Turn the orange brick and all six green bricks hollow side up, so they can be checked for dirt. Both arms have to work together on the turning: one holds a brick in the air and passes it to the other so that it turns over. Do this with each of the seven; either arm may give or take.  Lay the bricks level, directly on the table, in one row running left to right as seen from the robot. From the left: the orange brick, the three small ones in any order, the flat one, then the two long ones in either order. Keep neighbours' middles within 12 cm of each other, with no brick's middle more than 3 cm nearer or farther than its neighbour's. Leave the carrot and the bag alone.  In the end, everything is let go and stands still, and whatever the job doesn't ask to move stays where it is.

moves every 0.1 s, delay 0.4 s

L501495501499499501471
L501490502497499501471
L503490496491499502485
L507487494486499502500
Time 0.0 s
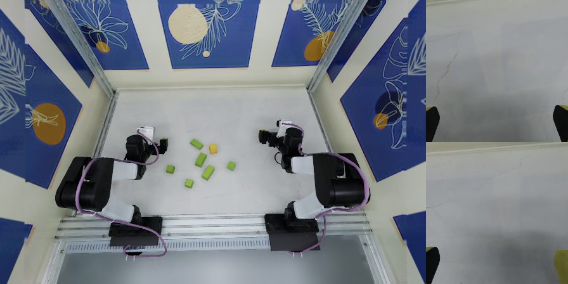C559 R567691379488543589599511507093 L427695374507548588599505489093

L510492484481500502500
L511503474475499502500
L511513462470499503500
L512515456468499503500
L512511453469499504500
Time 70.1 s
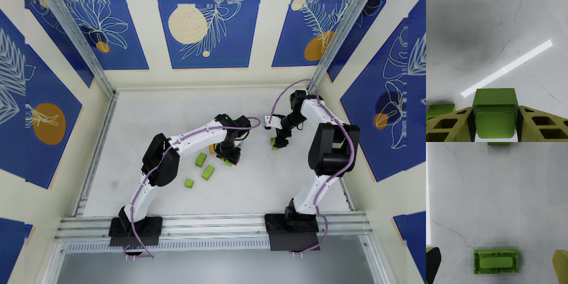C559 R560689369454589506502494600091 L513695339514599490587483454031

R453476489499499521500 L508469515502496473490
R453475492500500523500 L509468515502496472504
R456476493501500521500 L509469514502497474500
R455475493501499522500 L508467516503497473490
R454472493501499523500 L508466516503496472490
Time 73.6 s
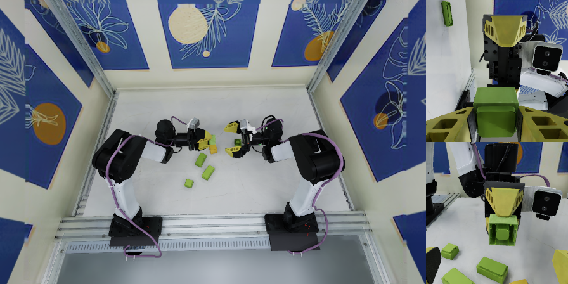C559 R508668352400500498498502600091 L497671354600502498502400506031

R497503511 L499488503507500498490
R497503511 L499488503507500498490
R497504508 L499488503507500497490
R498504506 L499487503508500497490
R499502504 L499486503508500497490
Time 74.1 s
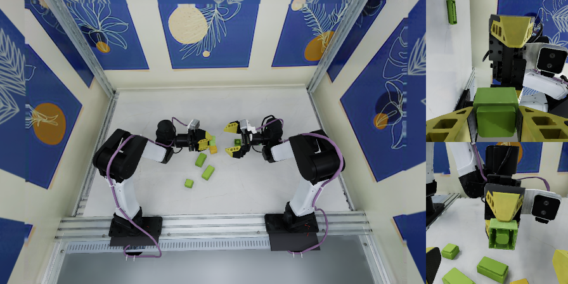C559 R508668353400500498498502600091 L497672354600503498504400509031

R499501503 L499486503508500497490
R499501503 L499486503508500497490
R499501503 L499486503508500497490
R499501503 L499486503508500497490
R499501503 L499487503508500497490
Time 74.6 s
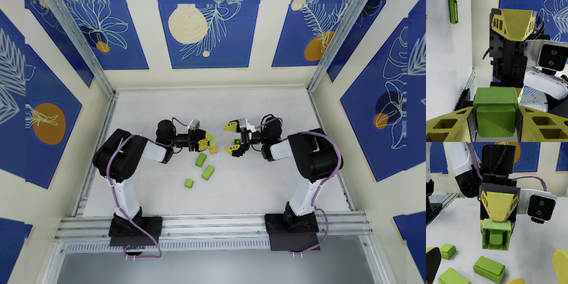C559 R507669354400500499499503600091 L497672354600504498504401510031

R499501502 L499488502507500497490
L499491501505500498490
L498493501504500499490
L498494501503500499490
L498494501503500499490
L499494500503500499490
L499494500503500499490
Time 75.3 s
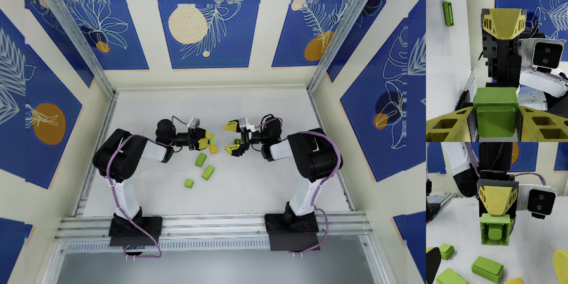C559 R507669355400500500500503600091 L497671354600502498502400506031

L499494500503500499490
L499494500503500499490
L499494500503500499490
L499494500503500499490
L499494500503500499490
L499495500503500499490
L499495500
L500496500
L500497499
L500497499
L500497499
L500497499
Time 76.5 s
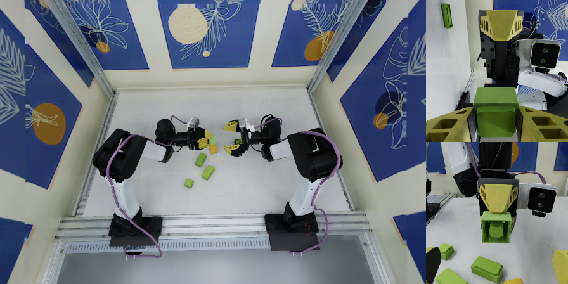C559 R507669355400500500500503600091 L497670355600502499502400505031

L500497499
L500497499
L500497499
L500498499
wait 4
R495498500502501501470
R489497500504502502470
R482494502505502502485
R480491503506503502500
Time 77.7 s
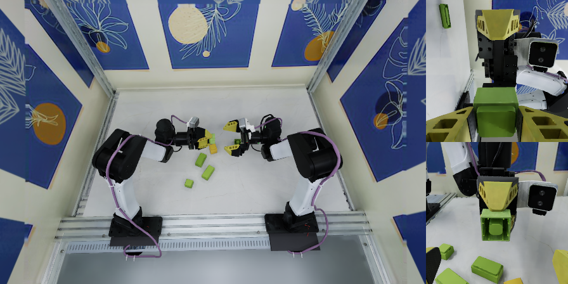C559 R507669355400500500500503600091 L497669354600501499501400503031

R484490506505503502500
R486493506503503502500
R489496506501503501500
R489498505
R492498504
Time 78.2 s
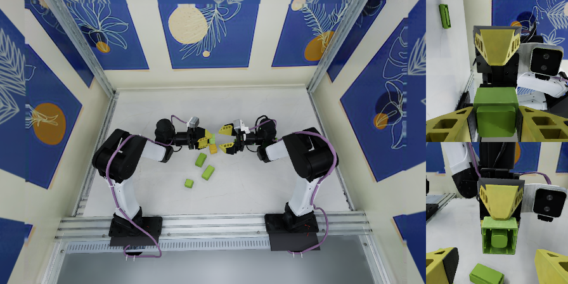C559 R500669354400500500500500600062 L497669354600501499501400503031

R493499504499502500500
R494500504
R497501501498500500500
R501503499
R503503499
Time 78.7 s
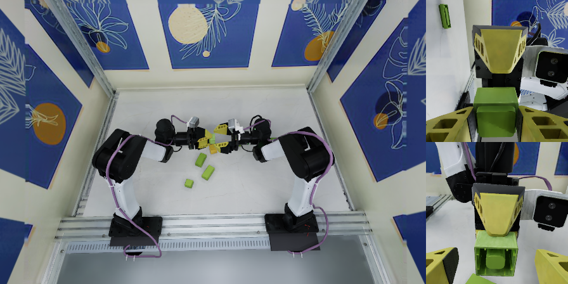C559 R496669355400499502502499600062 L497669354600501499501400503031

R503502499
R503501499
R503501499
R503501499
R503501499
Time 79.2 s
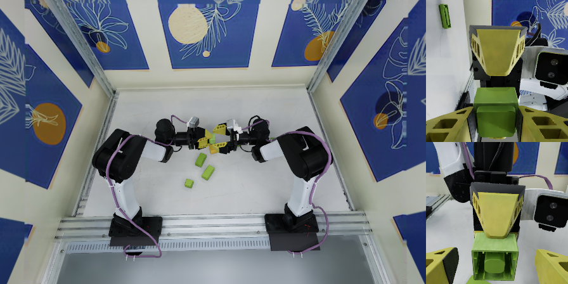C559 R495670355400499502502500600062 L497669354600501499501400503031

R503501499
R503501499
R502501498
R502501498
R501501498
R501501498
R501501498
R501501498
R501501498
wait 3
R500499500501500500462
R500499500501500499462
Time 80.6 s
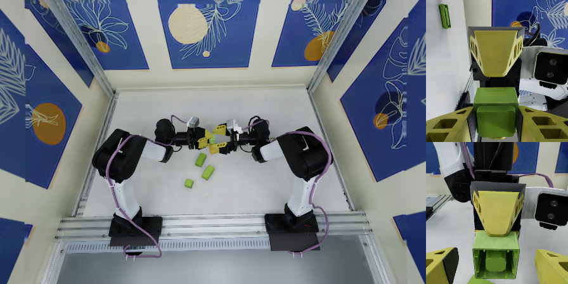C559 R496670355400500502502501600062 L497669354600501499501400503031

R500500500500500499480
R500500500500499499493
R500500500500499499493
R500500500500500499493
hold
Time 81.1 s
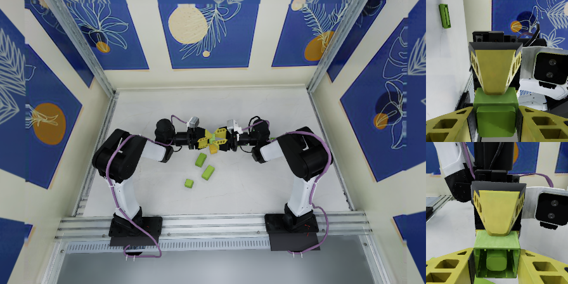C559 R496670355400499502502501600031 L497669354600501499501400503031

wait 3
L500500500500500500533
L500500500500500500533
L500500500500500500521
R500496500
R500495500
R500494500
R507491498503499499490 L495495501501501502500
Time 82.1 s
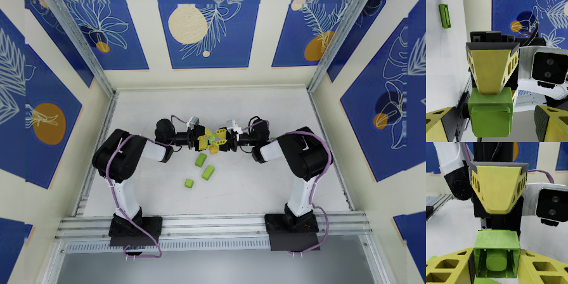C559 R496671355400501502502503600031 L497669354600501499501400503063

R515489497503498496490 L490489502502502504500
R519486498504498490490 L480491501502504511500
R520487499503498484490 L473497500501505517500
R515492501502497479490 L477507498499505522500
R513500502499497476490 L481520491495506526500
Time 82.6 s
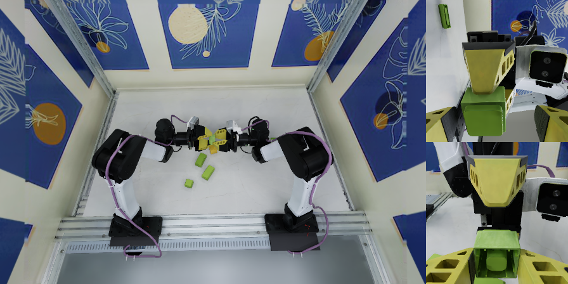C559 R497671355400503502502503600031 L496668354600502498502400501063

R517515500495499472490 L485530485492507530500
R523525497493500469490 L487530483493507533500
R529528495493500469490 L487529482495507535500
R532528495493500469490 L487531479496507537500
R533530496493499469490 L488536476494508537500
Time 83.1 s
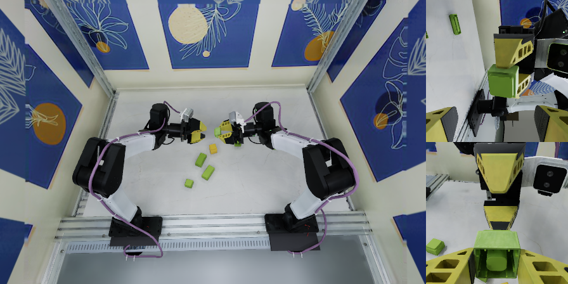C559 R502664358403524502500495600031 L490664357598519496518402492063

R533532497492499468490 L489541473492508536500
R533532498491499468490 L490542474491508534500
R535530498492499469490 L489540478491507534500
R536528499492499469490 L488535481493506533500
R536526499492499469490 L488532482494506533500
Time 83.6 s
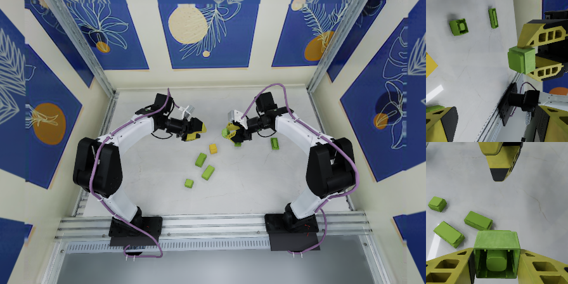C559 R512669360418557502500496600031 L488667356586552495550415483063

R536525500493499469490 L487531482494506532500
R536524499493499469490 L486530483494506533500
R537523499493498469490 L484530483494506533500
R537522500493498469490 L483528483495506534500
R536521500493498469490 L482527483495506534500
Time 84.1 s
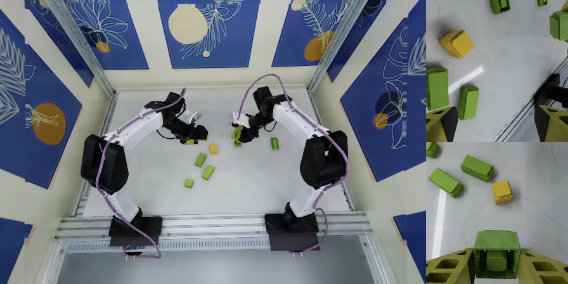C559 R524677361444583499499501600031 L487675353563577492574437477063

R535520498493498468490 L481525484496506534500
R532517497493497470490 L479524484496506535500
R530515497493497472490 L477523484497505536500
R527516496493498477490 L477521485496505534500
R523517495493499481490 L476519485496503533500
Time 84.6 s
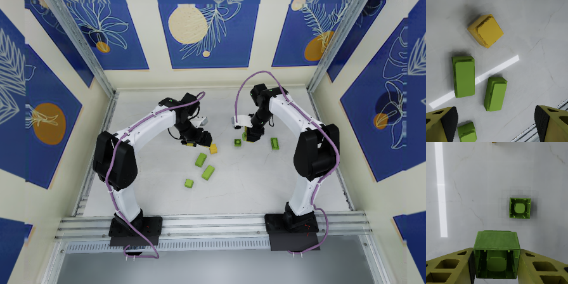C559 R536683364476597495499505600031 L485681351534594492588465468063

R517524495494499487490 L477520486495502528500
R511531497496499492490 L477521486495500524500
R507532495496500495490 L480529487495499519500
R505531497497500496490 L483537488495498514500
R502523501498500497490 L484539486494498512500
